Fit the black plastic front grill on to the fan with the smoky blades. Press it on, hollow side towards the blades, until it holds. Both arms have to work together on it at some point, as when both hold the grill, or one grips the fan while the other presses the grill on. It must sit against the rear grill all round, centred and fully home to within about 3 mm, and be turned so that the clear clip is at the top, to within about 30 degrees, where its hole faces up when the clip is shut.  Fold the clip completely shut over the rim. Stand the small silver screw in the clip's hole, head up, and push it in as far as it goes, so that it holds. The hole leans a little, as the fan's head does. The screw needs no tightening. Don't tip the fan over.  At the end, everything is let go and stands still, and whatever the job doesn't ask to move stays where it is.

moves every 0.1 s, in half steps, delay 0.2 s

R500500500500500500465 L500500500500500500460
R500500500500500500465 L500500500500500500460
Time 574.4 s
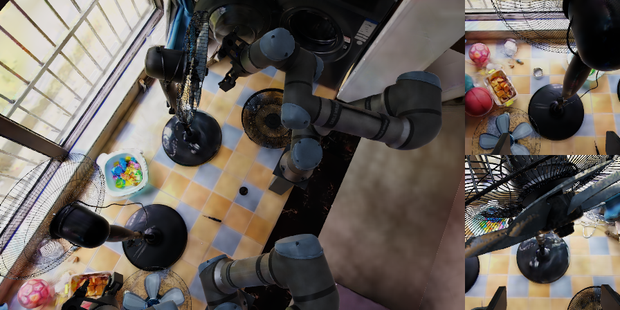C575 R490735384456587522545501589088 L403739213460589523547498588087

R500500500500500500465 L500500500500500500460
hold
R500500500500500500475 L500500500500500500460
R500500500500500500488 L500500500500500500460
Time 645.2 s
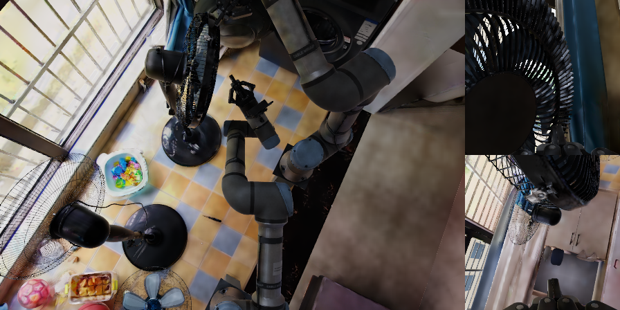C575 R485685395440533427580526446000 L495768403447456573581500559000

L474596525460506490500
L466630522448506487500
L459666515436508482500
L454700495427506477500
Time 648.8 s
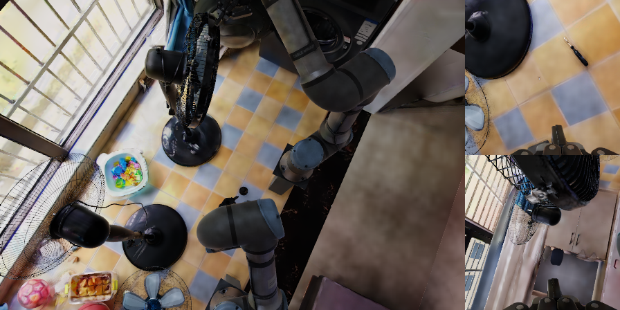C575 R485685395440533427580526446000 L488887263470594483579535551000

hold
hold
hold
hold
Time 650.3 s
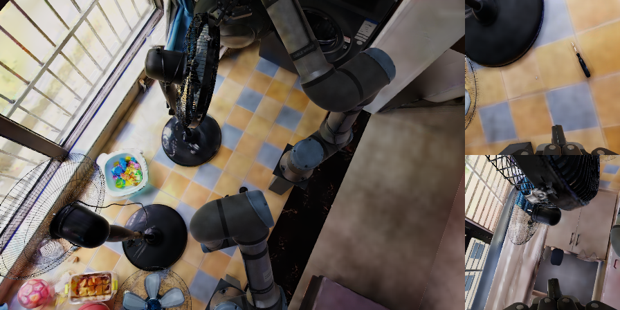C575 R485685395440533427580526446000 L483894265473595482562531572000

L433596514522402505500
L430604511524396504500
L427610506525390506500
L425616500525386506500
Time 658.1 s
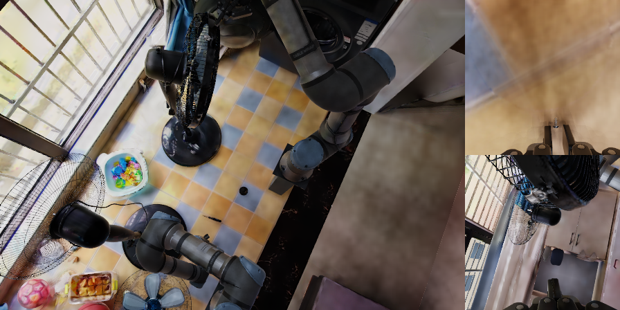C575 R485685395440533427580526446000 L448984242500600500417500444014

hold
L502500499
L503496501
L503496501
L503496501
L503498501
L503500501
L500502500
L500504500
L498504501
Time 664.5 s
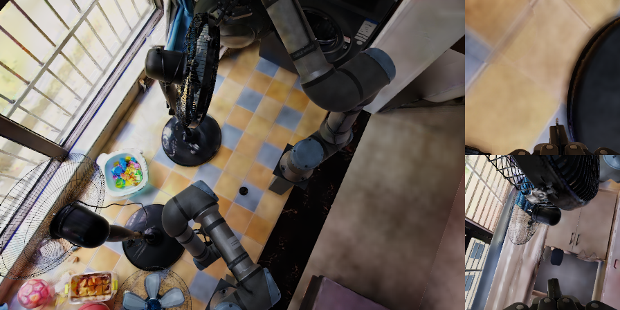C575 R485685395440533427580526446000 L450949258459591492410458487004

L574356578505542544496
L560390558505532533496
L541428536504520522496
L525458521503512512496
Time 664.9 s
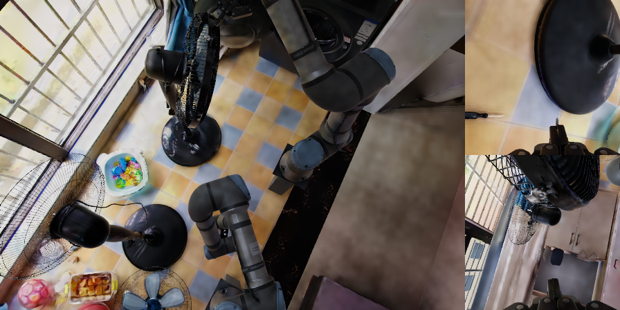C575 R485685395440533427580526446000 L458929270438579503422438506004

L514478511501506506496
L507490506
L504496503
hold
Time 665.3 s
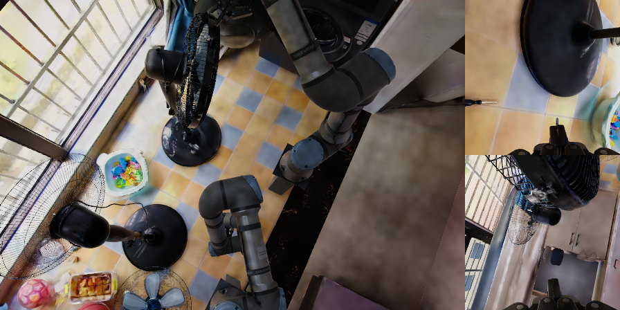C575 R485685395440533427580526446000 L462922274433574508427433510004

hold
hold
hold
L498494514504500500496
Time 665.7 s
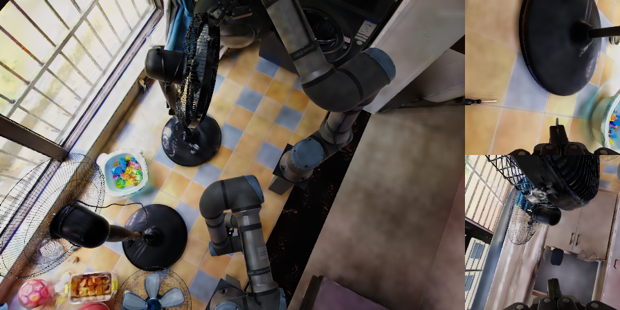C575 R485685395440533427580526446000 L463921274433574509427433511004

L497474555512500503496
L496440617527502505496
L498390693543502506496
L505330763559504508496
L507350725549504506496
L505384666537504504496
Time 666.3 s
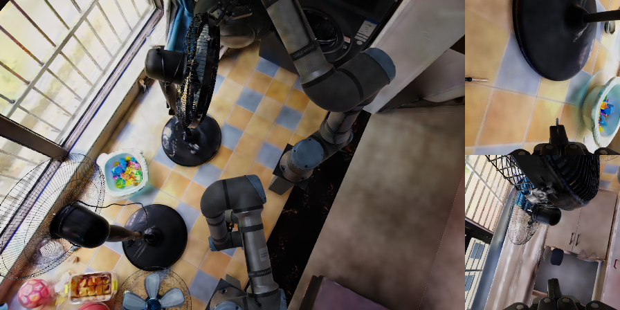C575 R485685395440533427580526446000 L462915286432572516428431505004

L515338696546504505496
L530262747562506504496
L528286714555504503496
L524328663543504502496
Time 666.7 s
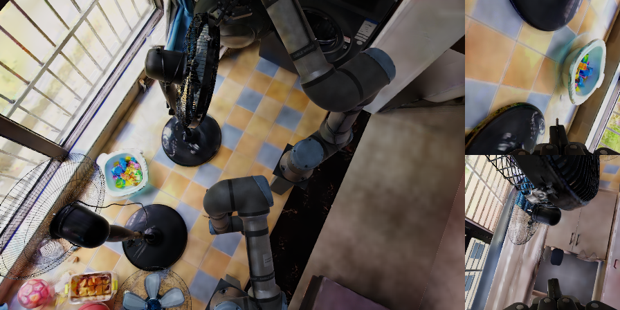C575 R485685395440533427580526446000 L463898311431565530430429492004

L540262687554506501496
L533314639542504500496
L557204686562506500496
L548258643548506499496
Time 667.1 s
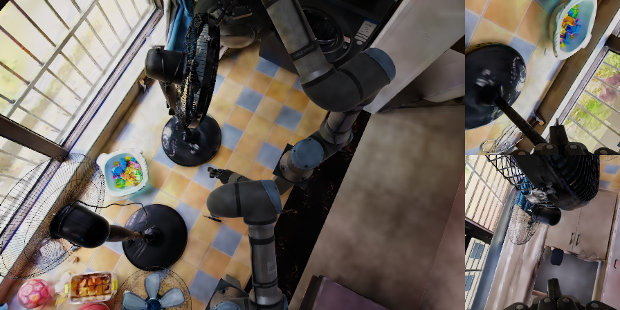C575 R485685395440533427580526446000 L467873335431556545430432478004

L536312605537504498496
L557226621552506498496
L545282591540504496496
L573162612560508496496
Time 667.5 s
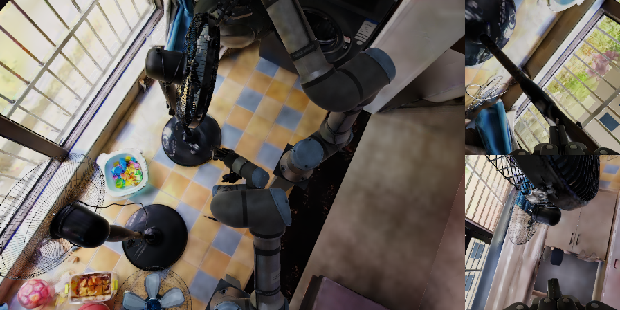C575 R485685395440533427580526446000 L472844353432546557430437467004

L559226583548506495496
L545288558536504496496
L562210552548506495496
L548272537538506495496
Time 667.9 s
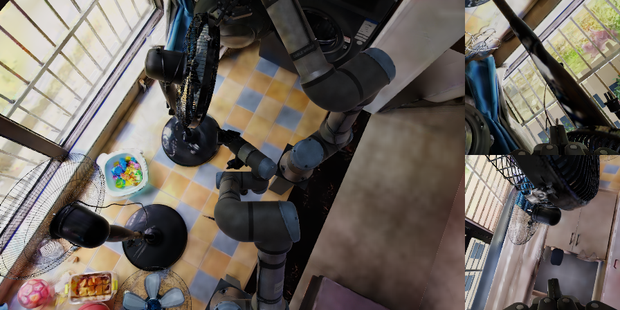C575 R485685395440533427580526446000 L479812366434534567428446456004

L569168529554508492496
L555234518543506493496
L542298509533506495496
L551242491541506494496
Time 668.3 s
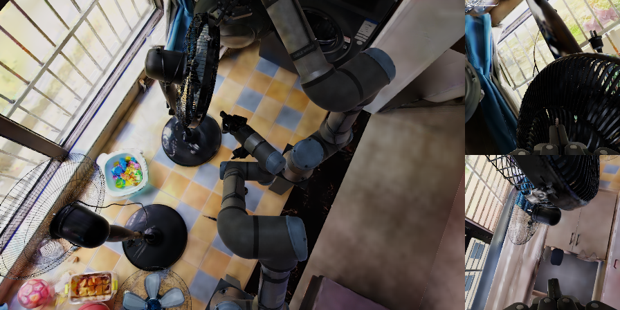C575 R485685395440533427580526446000 L486781371436523574426456450004

L561192471549508492496
L553232471543506493496
L539296475532506494496
L538294462534506493496
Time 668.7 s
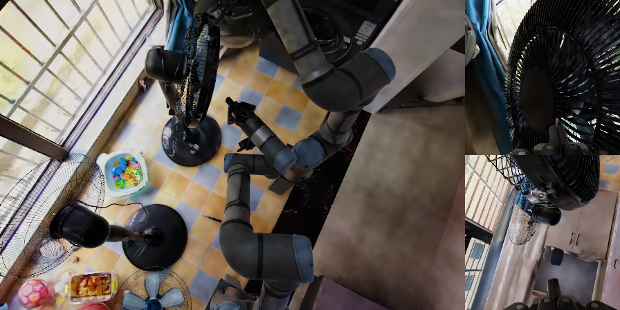C575 R485685395440533427580526446000 L492751371439512578423467445004

L536300454532506492496
L531318454530506493496
L525362464522504494496
L515412475514502498496
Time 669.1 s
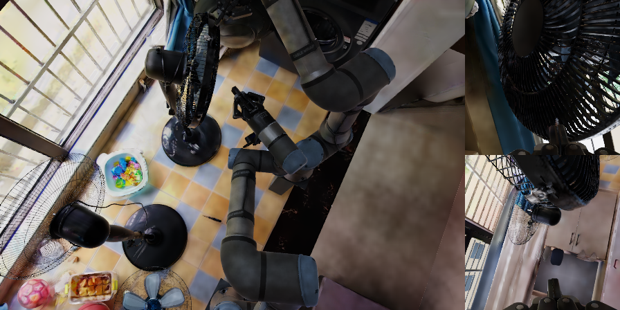C575 R485685395440533427580526446000 L497725367441502581421478443004

L507452486508502498496
L504476494
L501488497
L500494500
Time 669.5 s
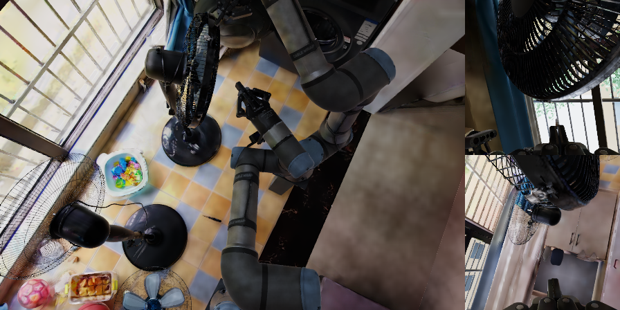C575 R485685395440533427580526446000 L499712363442497582420483443004

hold
hold
hold
hold
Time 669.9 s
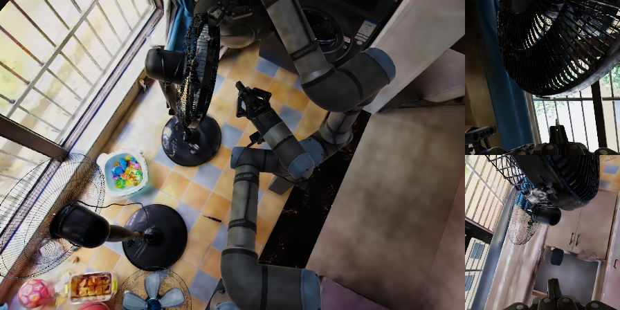C575 R485685395440533427580526446000 L500711363443497582420484443004

hold
L494498512
L485488543496500502496
L468476586493500503496
L448464633488502503496
L427454665486502504496
L411448681486504504496
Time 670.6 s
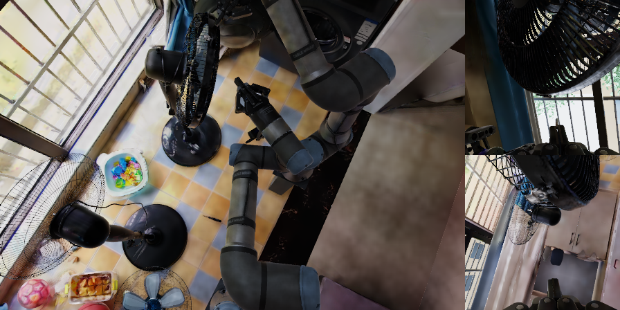C575 R485685395440533427580526446000 L498709367443497582420483443004

L402448677486504502496
L405456655486504502496
L423466618487504502496
L446480578492502502496
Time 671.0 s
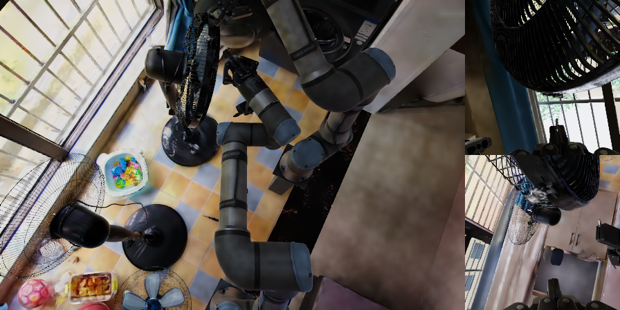C575 R485685395440533427580526446000 L489702388444500583419479445004

L469490546
L483498526
L493502512
L496504506
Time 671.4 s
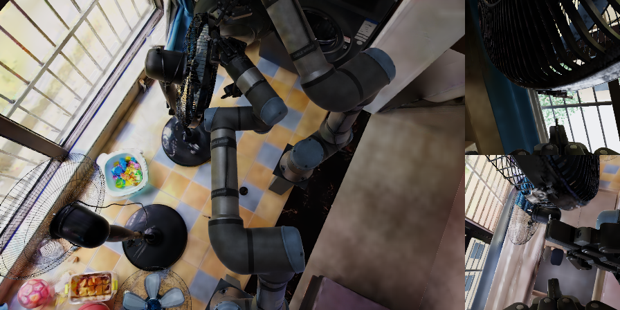C575 R485685395440533427580526446000 L481699399445503583419477447004

L499504503
L501504502
hold
hold
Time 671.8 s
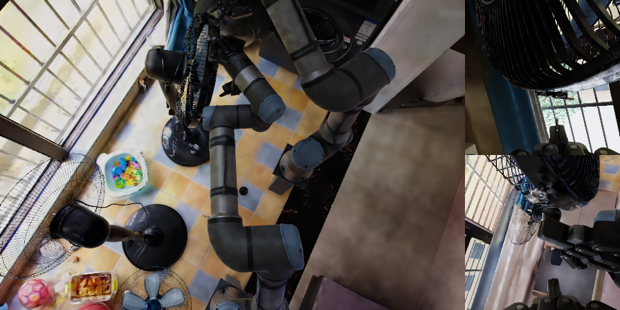C575 R485685395440533427580526446000 L480699400445503583419476447004

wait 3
L500502500
L500504500
L498506501
L498506501
L496506502
L495508503
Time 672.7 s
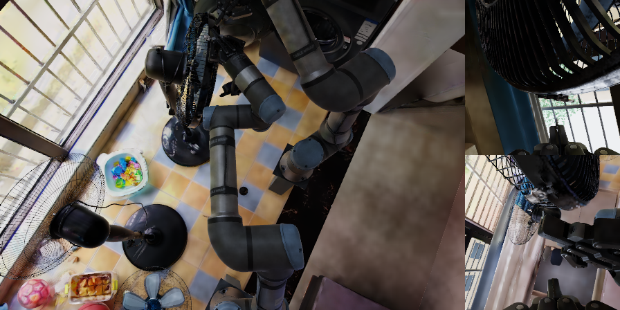C575 R485685395440533427580526446000 L480699400445503583419476447004

L495508503
L495510503
L495508503
L495508503
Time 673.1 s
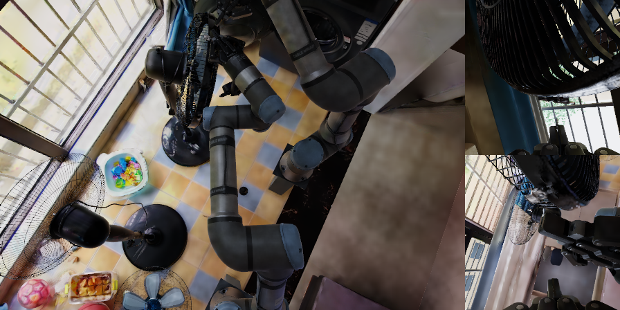C575 R485685395440533427580526446000 L480700400445503583419476447004

L495508503
L493508503
L493508503
L493508503
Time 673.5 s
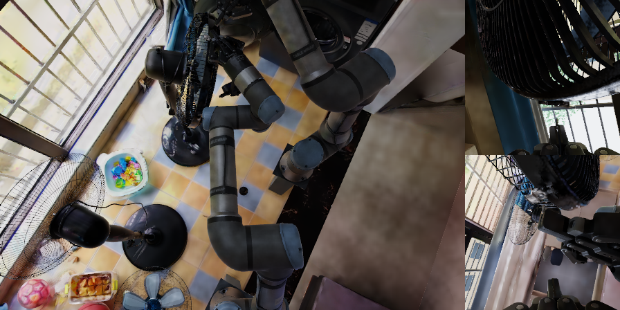C575 R485685395440533427580526446000 L480701400445503583419476447004

L495506503
L496504502
L496502500
L496502500
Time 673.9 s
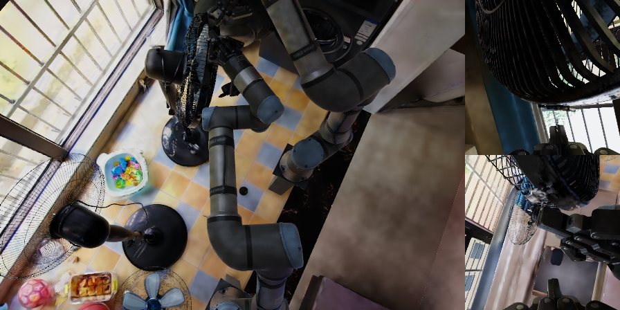C575 R485685395440533427580526446000 L479701401445503583419476447004

hold
hold
hold
hold
hold
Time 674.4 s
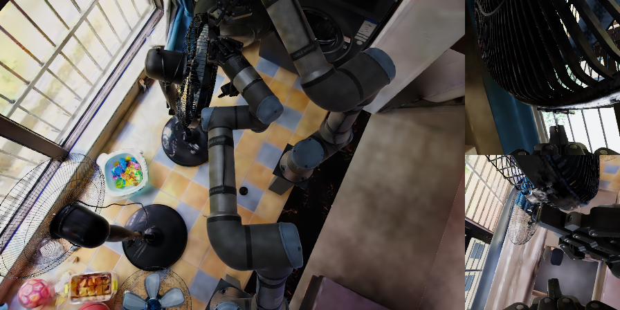C575 R485685395440533427580526446000 L479702401445503583419476447004

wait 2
L503498501
L501500502
L500502500
L500504500
L500506500
L500506500
L498510501
L498510501
L498510501
L498510501
L496510502
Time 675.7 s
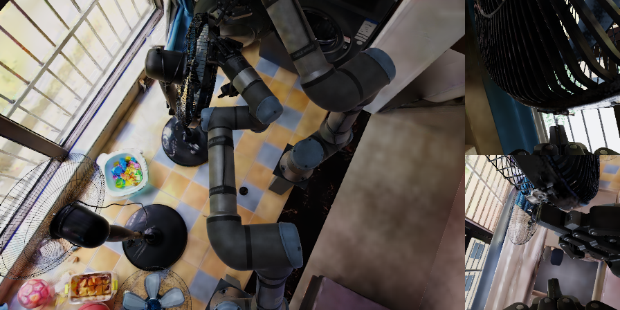C575 R485685395440533427580526446000 L479702400445503583419476447004

L496510502
L496510502
L496512502
L497512504
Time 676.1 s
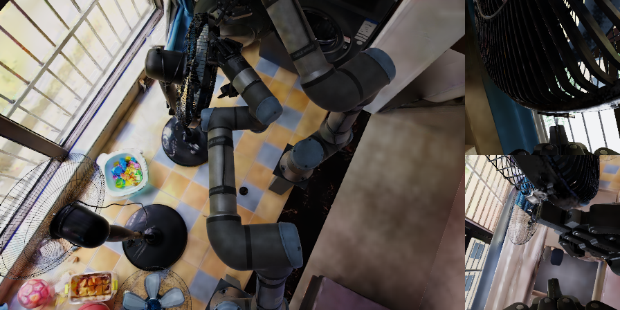C575 R485685395440533427580526446000 L479703400445503583419476447004

L499510503
L499510503
L499508503
L499506503
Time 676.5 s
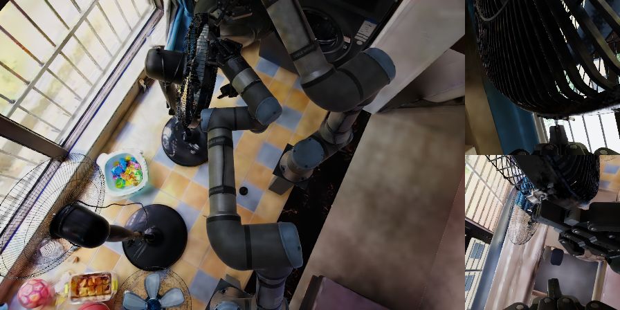C575 R485685395440533427580526446000 L478703400445503583419477447004

L499506503
L498504501
hold
hold
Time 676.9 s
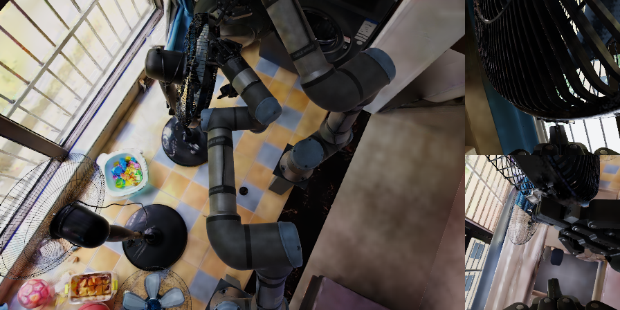C575 R485685395440533427580526446000 L478704401445503583419476447004

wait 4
L500500500500500500514
L500500500500500500509
L500500500500500500509
L500498500500500500509
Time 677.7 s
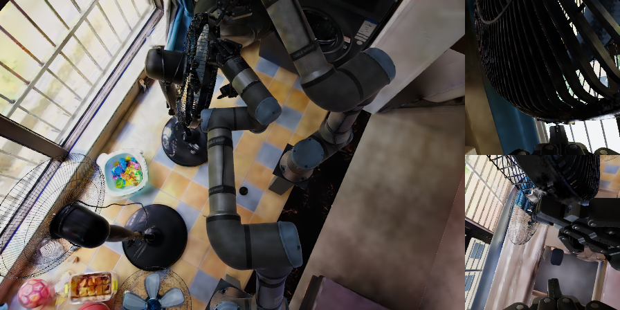C575 R485685395440533427580526446000 L478704401445503583419476447004

hold
hold
hold
hold
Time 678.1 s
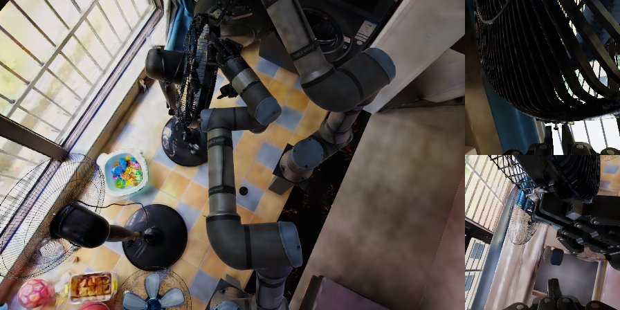C575 R485685395440533427580526446000 L478704401445503583419476447012

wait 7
L503490501
L504484503
L503484501
L503484501
L503490501
L504492500
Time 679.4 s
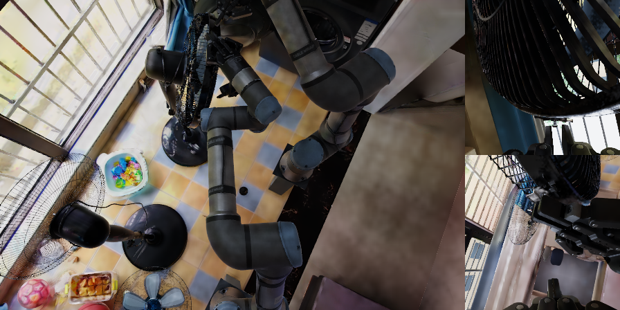C575 R485685395440533427580526446000 L478703401445504583419476447012

L504494500
L504496500
L504496500
hold
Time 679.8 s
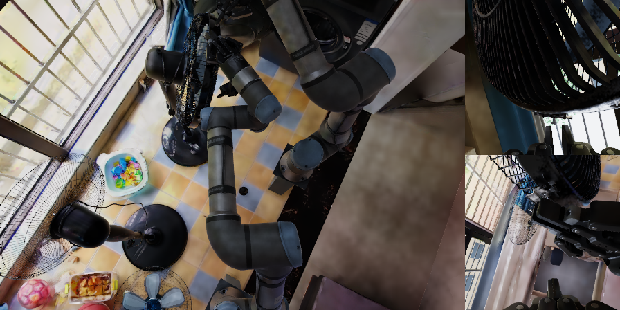C575 R485685395440533427580526446000 L478703401445504583419476447012

hold
hold
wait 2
L498500501500500500487
L498500501500500500487
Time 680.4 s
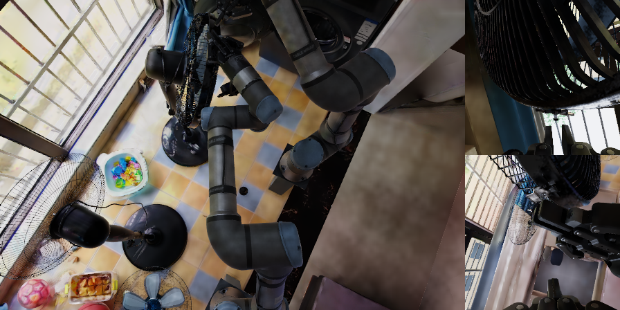C575 R485685395440533427580526446000 L479702401445503583419476447012

L499500503500500500487
hold
L497502504
L496504502
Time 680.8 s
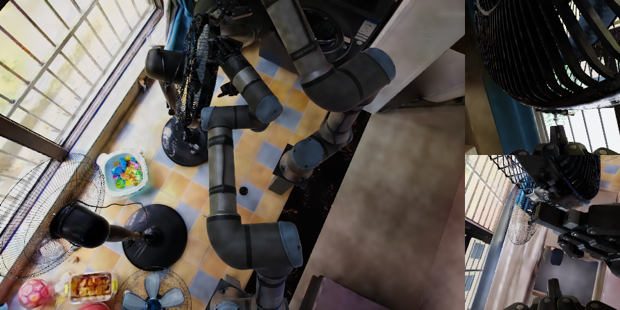C575 R485685395440533427580526446000 L479702401445503583419476447001

L496506502
L496506500
L496508500
L497508499
L497510499
L498510501
